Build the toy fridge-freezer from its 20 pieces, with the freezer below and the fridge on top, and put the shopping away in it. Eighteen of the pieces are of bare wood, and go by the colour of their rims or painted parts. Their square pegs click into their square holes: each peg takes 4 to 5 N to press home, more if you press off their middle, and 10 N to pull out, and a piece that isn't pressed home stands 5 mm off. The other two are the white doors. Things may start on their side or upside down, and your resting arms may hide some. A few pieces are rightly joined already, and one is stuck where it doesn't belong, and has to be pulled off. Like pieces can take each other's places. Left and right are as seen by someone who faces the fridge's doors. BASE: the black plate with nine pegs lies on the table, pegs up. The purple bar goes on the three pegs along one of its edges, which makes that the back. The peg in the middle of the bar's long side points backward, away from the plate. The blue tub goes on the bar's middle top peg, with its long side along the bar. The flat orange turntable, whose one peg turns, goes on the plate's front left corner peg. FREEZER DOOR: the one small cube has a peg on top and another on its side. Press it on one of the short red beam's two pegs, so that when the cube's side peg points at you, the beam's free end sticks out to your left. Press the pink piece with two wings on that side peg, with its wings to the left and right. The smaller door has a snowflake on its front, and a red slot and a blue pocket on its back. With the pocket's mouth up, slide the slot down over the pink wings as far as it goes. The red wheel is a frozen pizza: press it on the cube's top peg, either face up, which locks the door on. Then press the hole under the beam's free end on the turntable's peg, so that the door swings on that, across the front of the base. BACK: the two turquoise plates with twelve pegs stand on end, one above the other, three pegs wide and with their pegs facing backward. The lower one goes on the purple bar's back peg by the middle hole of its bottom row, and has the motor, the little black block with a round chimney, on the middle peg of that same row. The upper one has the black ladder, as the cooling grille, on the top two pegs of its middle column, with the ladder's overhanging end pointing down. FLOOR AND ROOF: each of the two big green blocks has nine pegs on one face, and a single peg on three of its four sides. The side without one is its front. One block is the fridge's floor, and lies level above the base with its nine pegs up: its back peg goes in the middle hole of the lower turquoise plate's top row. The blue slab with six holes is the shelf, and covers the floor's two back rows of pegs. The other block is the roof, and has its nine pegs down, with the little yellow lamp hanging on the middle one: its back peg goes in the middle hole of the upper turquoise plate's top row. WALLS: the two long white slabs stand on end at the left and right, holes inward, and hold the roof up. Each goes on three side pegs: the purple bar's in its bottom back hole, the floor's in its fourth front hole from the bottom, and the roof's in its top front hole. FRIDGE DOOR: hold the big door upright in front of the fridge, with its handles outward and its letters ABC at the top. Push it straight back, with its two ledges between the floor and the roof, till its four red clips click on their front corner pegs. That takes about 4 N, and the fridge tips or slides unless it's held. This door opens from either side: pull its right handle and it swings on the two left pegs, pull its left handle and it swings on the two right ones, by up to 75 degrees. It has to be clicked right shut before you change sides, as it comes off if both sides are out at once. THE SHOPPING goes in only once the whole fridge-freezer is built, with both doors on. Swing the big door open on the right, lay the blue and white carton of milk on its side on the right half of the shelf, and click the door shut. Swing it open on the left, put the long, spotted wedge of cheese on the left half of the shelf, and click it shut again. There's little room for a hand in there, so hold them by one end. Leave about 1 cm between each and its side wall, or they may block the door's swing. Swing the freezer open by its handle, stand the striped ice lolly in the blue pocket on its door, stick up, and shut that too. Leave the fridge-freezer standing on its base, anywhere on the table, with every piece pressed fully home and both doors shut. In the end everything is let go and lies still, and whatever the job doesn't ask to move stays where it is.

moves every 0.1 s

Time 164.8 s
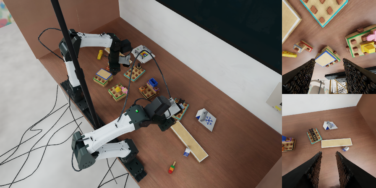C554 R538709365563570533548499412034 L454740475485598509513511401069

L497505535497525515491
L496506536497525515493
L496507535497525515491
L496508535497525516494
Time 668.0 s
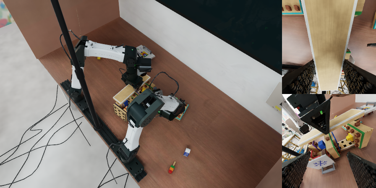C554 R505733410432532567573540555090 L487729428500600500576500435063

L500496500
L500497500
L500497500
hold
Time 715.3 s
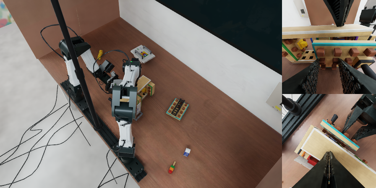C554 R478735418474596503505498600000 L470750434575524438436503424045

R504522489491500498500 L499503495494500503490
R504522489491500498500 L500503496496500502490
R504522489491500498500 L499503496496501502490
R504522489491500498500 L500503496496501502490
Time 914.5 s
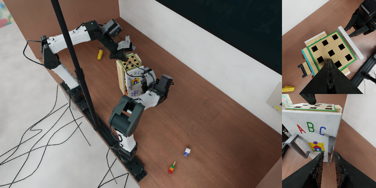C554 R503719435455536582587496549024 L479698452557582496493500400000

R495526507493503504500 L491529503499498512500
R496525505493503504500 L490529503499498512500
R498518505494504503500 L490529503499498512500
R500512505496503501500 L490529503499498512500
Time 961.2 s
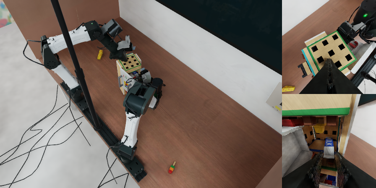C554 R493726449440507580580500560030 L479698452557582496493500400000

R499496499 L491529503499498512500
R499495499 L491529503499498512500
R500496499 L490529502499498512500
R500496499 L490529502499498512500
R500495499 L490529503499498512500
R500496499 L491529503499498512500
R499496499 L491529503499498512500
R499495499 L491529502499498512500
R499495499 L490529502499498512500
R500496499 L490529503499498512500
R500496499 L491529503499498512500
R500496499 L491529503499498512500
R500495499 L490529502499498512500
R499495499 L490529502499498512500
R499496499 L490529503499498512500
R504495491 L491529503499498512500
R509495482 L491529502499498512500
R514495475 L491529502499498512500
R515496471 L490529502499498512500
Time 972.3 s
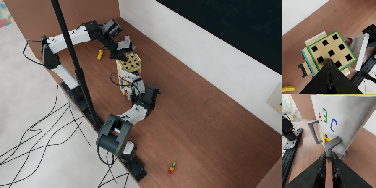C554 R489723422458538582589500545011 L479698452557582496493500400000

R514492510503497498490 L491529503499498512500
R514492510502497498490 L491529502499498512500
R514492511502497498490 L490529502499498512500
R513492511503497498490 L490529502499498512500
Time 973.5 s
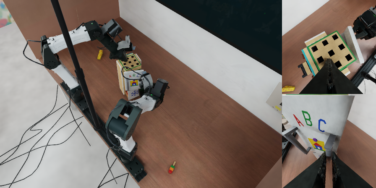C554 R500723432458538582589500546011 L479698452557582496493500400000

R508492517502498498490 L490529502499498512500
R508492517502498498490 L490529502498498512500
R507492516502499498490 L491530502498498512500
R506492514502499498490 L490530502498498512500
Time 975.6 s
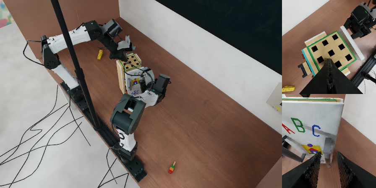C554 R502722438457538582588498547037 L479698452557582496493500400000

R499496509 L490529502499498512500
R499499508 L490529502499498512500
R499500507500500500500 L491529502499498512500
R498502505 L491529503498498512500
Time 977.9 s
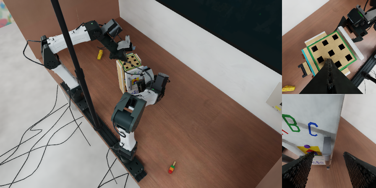C554 R502723441458539582589498546073 L479698452557582496493500400000

R501492492 L491529502498498512500
R503490489 L490529502498498512500
R504488487 L490529502498498512500
R506483484504498499500 L490529502498498512500
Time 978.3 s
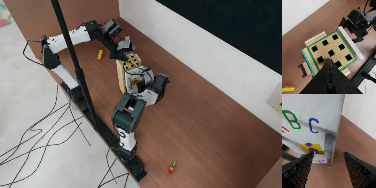C554 R502724439458540581589501546074 L479698452557582496493500400000

R508480482505498498500 L490529502498498512500
R508479483505498498500 L490529502498498512500
R505480488506498497500 L490529502498498512500
R504482489506498498500 L490530502498498512500
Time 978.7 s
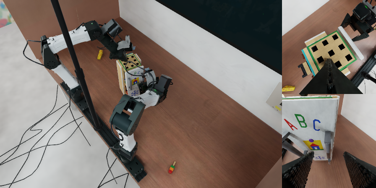C554 R504722436458540581589501546074 L479698452557582496493500400000

R504485488504498498500 L490530502498498512500
R505486486503498499500 L490529502498498512500
R505485487504498498500 L490528502498498512500
R505484488505498498500 L490529502498498512500
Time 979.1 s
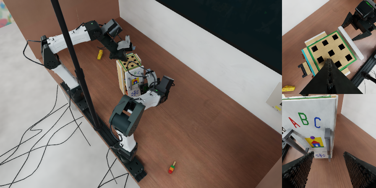C554 R506722433458541581589502546074 L479698452557582496493500400000

R504484489505498498500 L490529502498498512500
R503485491505498498500 L490529502498498512500
R502485493506498498500 L490529502498498512500
R501486494505498498500 L490530502498498512500
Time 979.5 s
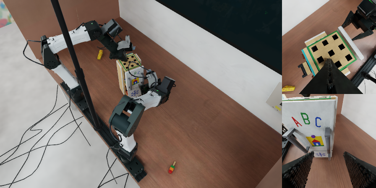C554 R506721432457541580589502546074 L479698452557582496493500400000

R500486494505499499500 L490529502498498512500
R501486494505499499500 L490529502498498512500
R501487494505499499500 L490529502498498512500
R501487494504499499500 L490529502498498512500
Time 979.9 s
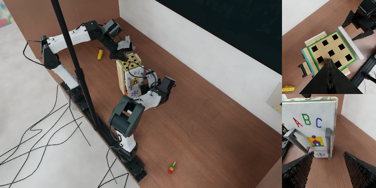C554 R506721432457541581589501546074 L479698452557582496493500400000

R501488494504499499500 L490529502498498512500
R501487494504499499500 L490529502498498512500
R501487494504499499500 L490529502498498512500
R501487494504499499500 L490529502498498512500
R501487494504499499500 L490529502498498512500
R501487494504499499500 L490530502498498512500
R501487494504499499500 L490530502498498512500
R500489496504499499500 L490529502498498512500
R500494498503499499500 L490529502498498512500
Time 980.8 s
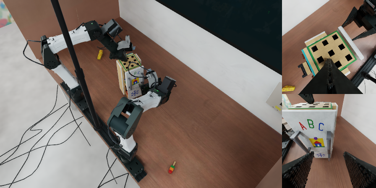C554 R506718431457539582588499547074 L479698452557582496493500400000

R500499499 L490529502498498512500
L490529502498498512500
L490529502498498512500
R490502489500500501467 L490529502498498512500
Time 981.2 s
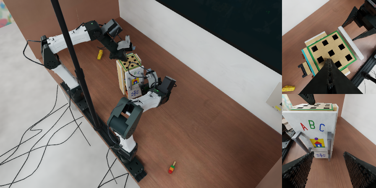C554 R506717431457538582588499547065 L479698452557582496493500400000

R479504479499500501467 L490529502498498512500
R471507471498499502484 L490529502498498512500
R469512472496499503482 L490529502498498512500
R472515476495500504482 L490529502498498512500
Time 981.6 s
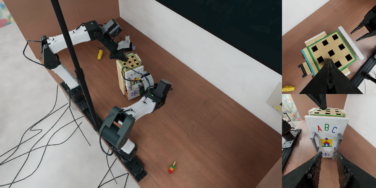C554 R500714423457536583588495548029 L479698452557582496493500400000

R475516480495500504491 L490529502498498512500
R480516483494501504500 L490529502498498512500
R484517485493502504500 L490529501498498512500
R488519489493502504500 L490529501498498512500
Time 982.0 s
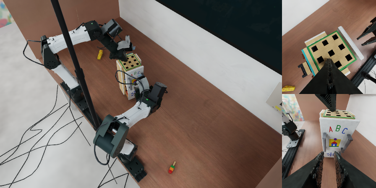C554 R494713419456535583587494549024 L479698452557582496493500400000

R490519495493502504500 L490529502498498512500
R491520499494502504500 L490529502498498512500
R491519502494502503500 L490529502498498512500
R492519503494503503500 L490529501498498512500
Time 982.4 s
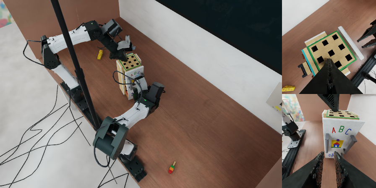C554 R492713420455535582587494550024 L479698452557582496493500400000

R493518504494503503500 L490529502498498512500
R495519501494503503500 L490529502498498512500
R497520499494503503500 L490530502498498512500
R498521498494503503500 L490529502498498512500
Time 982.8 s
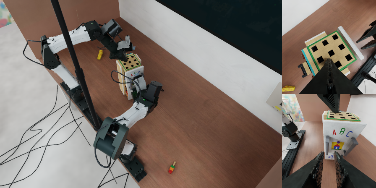C554 R491713421456535583587494549024 L479698452557582496493500400000

R497520498494503503500 L490529502498498512500
R497520497494502503500 L490529502498498512500
R498519497494502503500 L490529502498498512500
R498519497494502503500 L490529502498498512500
R498519497494502503500 L490529502498498512500
R498519497494502503500 L490529502498498512500
R498519497494502503500 L490529502498498512500
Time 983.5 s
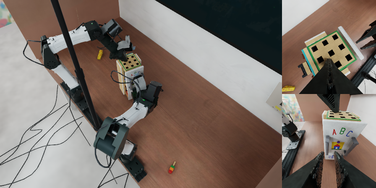C554 R491714421456535583587495549024 L479698452557582496493500400000

R498519497494502503500 L490529502498498512500
R498515498495502502500 L490529502498498512500
R499510499496502501500 L490529502498498512500
R500506500 L490529501498498512500
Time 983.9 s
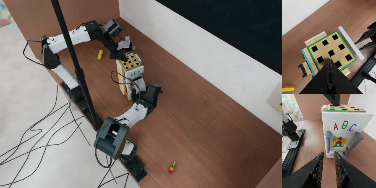C554 R490717420457537582588498547024 L479698452557582496493500400000

R500504500 L490529502498498512500
R500504500 L490529502498498512500
R500504499 L490529502498498512500
R499504499 L490529502498498512500
R499503499 L490529502498498512500
R500503499 L490529501498498512500
R499503499 L490529502498498512500
R499503499 L490529502498498512500
R499503499 L490529502498498512500
R499503499 L489529502498498512500
R499503499 L490529501498498512500
R499503499 L490529502498498512500
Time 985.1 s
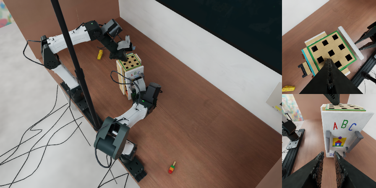C554 R490717420457538582588498547024 L479698452557582496493500400000

R500503500 L490529502498498512500
R500502500 L490529502498498512500
L490529502498498512500
L490529502498498512500
R498503502 L490529502498498512500
R497505504 L490529502498498512500
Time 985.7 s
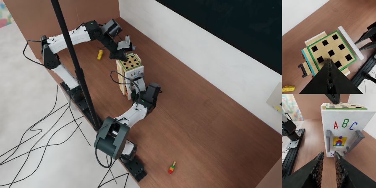C554 R490718420457538582588499547024 L479698452557582496493500400000

R496505506 L490529502498498512500
R497504507 L490529502498498512500
R496505511 L490529502498498512500
R495506513 L490529502498498512500
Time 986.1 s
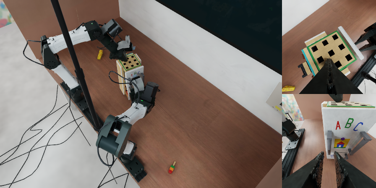C554 R488719423456538581588498548024 L479698452557582496493500400000

R495507513 L490529502498498512500
R497506509 L490529502498498512500
R499504508 L490529502498498512500
R499503508 L490529501498498512500
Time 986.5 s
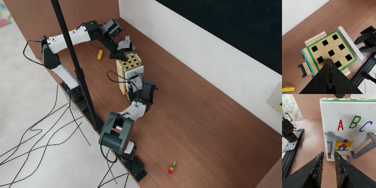C554 R486721426456539581588499548024 L479698452557582496493500400000

R499503508 L489529502498498512500
R499502508 L490529502498498512500
R499501508 L490529502498498512500
R500500506 L490529502498498512500
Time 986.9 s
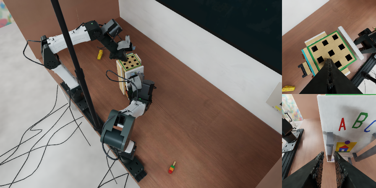C554 R485723428456539581588500548024 L479698452557582496493500400000

R500500505 L490529502498498512500
R501498504 L490530502498498512500
R501498503 L490529502498498512500
R502498503 L490529502498498512500
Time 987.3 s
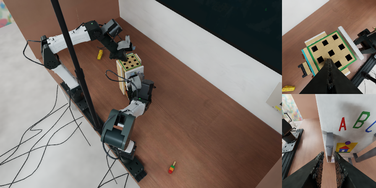C554 R485723429457539581588500547024 L479698452557582496493500400000

R502498503 L490529502498498512500
R502498503 L490529502498498512500
R502497503 L490529502498498512500
R502497503 L490529502498498512500
R501497502 L490529502498498512500
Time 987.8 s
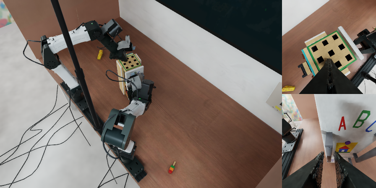C554 R485723429457539581588500547024 L479698452557582496493500400000

R501497502 L490529502498498512500
R501497501 L490529502498498512500
R501497501 L489529502498498512500
R501497501 L490529501498498512500
R501497501 L490529502498498512500
R501497501 L490529502498498512500
R501497501 L490529502498498512500
R501497501 L490530502498498512500
R501497501 L490530502498498512500
R500497501 L490529502498498512500
R500497501 L490529502499498512500
R500497501 L490529502499498512500
R500497501 L490529502498498512500
R501497501 L490529502498498512500
R501497501 L490529502498498512500
R501497501 L490529502498498512500
R500497501 L490529502498498512500
R500497501501500500475 L490529502498498512500
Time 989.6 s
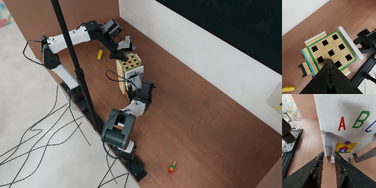C554 R485723429457539581588499547017 L479698452557582496493500400000

R500497501501500500475 L490529502498498512500
R501498501501500500490 L490529502498498512500
R500498501501500500490 L490529502498498512500
R500497501501500500490 L490529502498498512500
R500498501 L490529502498498512500
R500498501 L490529502498498512500
R500498501 L490529502498498512500
R500498501 L490530502498498512500
R500498501 L490530502498498512500
R500498501 L490529502498498512500
R500498501 L490528502499498512500
R500498501 L490529502499498512500
R500498501 L490529502498498512500
R501498501 L490529502498498512500
L490529502498498512500
R501498501 L490529502498498512500
L490529502498498512500
R501498501 L490530502498498512500
L490529502498498512500
R503498500 L490529502498498512500
R505497500 L490529502498498512500
R506496499 L490529502498498512500
R508495499502500499490 L490529502498498512500
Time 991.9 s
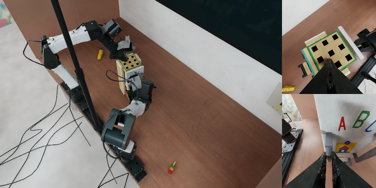C554 R485723429457539581588500547010 L479698452557582496493500400000

R512494499 L490529502498498512500
R515493498 L490529502498498512500
R518493498 L490529502498498512500
R520493499 L490530502498498512500
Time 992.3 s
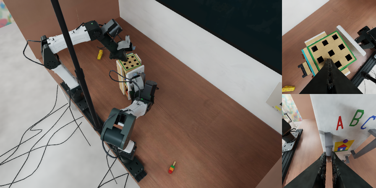C554 R488723428457538582588500547010 L479698452557582496493500400000

R520493500 L490530502498498512500
R519493501 L490529502498498512500
R518493502 L490529502499498512500
R518493503 L490529502498498512500
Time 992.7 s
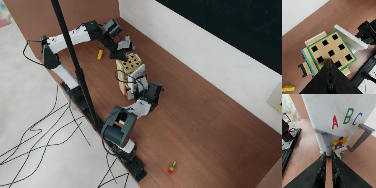C554 R494723427458538582589500546011 L479698452557582496494500400000

R517493503 L490529502498498512500
R516494504502498498490 L491529502498498512500
R514494505502497498490 L490529502498498512500
R512494505502497499490 L490529501498498512500
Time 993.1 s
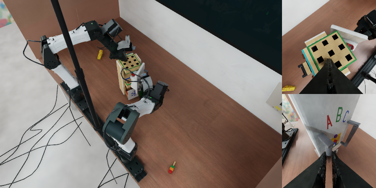C554 R501723428461539583590499543011 L479698452557582497494500400000

R511494505502496499490 L490529501498498512500
R510494505502496499490 L490529501498498512500
R509494506502495499490 L490529501498498512500
R508494506502495499490 L490529501498498512500
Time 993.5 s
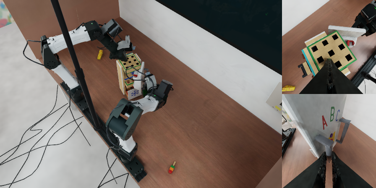C554 R506723430461539583590499543011 L479698452557582497494500400000

R507494506502495499490 L491529502498498512500
R506494506502495500490 L491529502498498512500
R507495507503495500490 L490529501498498512500
R506495507503495500490 L490529501498498512500
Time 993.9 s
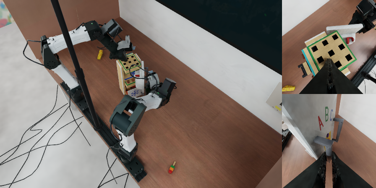C554 R510723433461539583590499543011 L479698452557582497494500400000

R503495504502495500490 L490529501498498512500
R501494504502495500490 L490529502498498512500
R502494504502496500490 L490529501498498512500
R502494504502496500490 L490529501498498512500
